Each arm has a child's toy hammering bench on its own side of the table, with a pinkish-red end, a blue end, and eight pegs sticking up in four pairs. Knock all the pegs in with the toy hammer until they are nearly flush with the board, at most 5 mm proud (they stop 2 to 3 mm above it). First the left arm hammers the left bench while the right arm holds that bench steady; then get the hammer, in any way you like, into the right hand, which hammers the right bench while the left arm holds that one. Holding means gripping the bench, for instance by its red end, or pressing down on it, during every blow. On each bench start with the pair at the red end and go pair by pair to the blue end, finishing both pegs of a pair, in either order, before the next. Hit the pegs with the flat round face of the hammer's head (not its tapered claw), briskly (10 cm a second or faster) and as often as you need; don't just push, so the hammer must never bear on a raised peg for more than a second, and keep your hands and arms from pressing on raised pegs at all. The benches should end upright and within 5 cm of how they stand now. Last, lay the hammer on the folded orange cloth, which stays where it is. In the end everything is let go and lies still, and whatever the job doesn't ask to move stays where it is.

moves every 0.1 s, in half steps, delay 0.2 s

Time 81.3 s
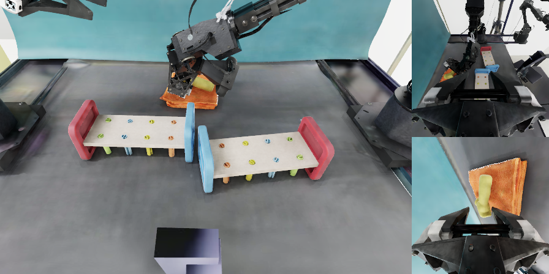C544 R490584399496567575468570436060 L462529349591542499501497400059

R497360486
R496398490
R496442492
R494476490
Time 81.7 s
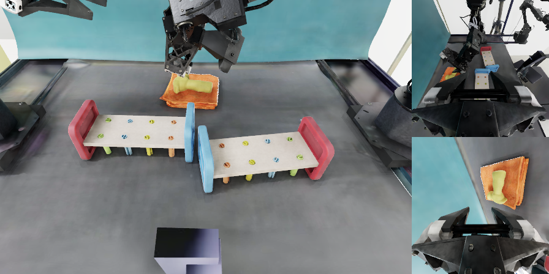C544 R490566396497566575469570436060 L462529349591542499501497400059

R494482490
R494482492
R494482492
R494484492
R496488494
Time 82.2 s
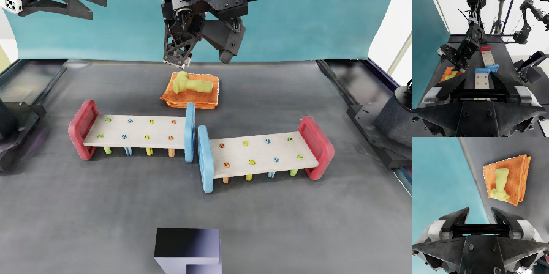C544 R490563396496567574468570436060 L462529349591542499501497400059

R498494498
hold
hold
hold
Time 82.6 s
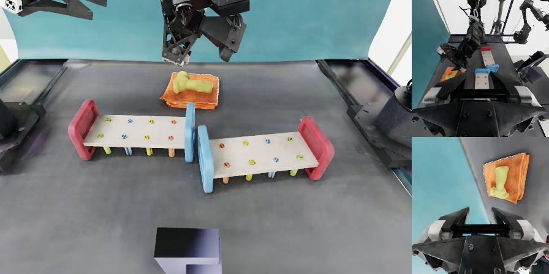C544 R490561395495567574468569435060 L462529349591542499501497400059

hold
hold
hold
hold
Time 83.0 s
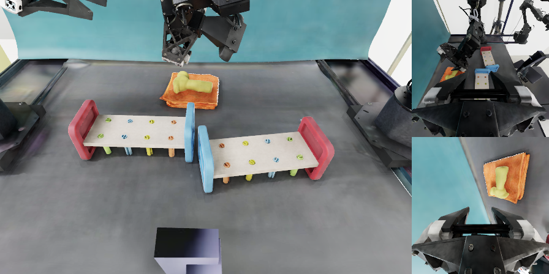C544 R490561395495567574468569435060 L462529349591542499501497400059

hold
hold
hold
hold
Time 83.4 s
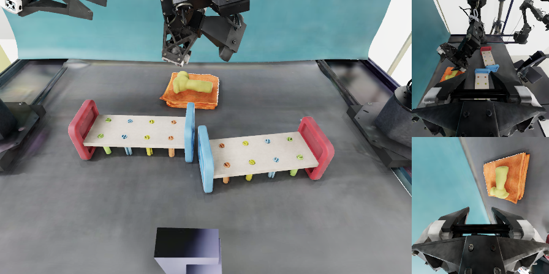C544 R490561395495567574468569435060 L462529349591542499501497400059

hold
hold
hold
hold
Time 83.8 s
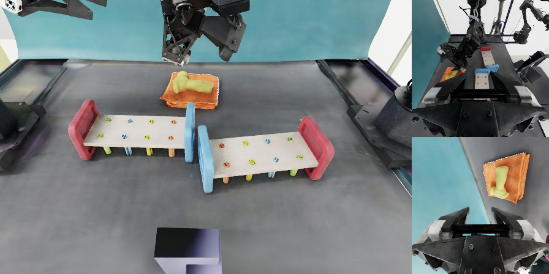C544 R490561395495567574468569435060 L462529349591542499501497400059

done
